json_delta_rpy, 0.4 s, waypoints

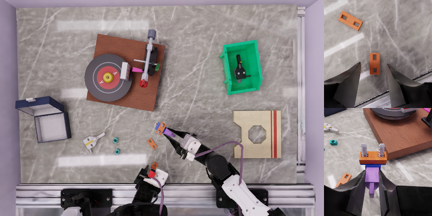R 269 -17 98, 51 85 -12, 86 -51 -2, 20. L 119 42 43, 64 -31 -71, -44 -90 0, 44. Camera 359 1 856, 0 1 -100, 0 -100 -1

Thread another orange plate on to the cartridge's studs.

{"right": {"position": {"x": -0.4, "y": 0.5, "z": 0.2}, "rotation": {"roll": 0.2, "pitch": 0.1, "yaw": -0.2}, "grip": 0.00}, "left": {"position": {"x": 0.5, "y": -0.3, "z": -17.3}, "rotation": {"roll": 0.4, "pitch": 0.2, "yaw": -0.1}}}
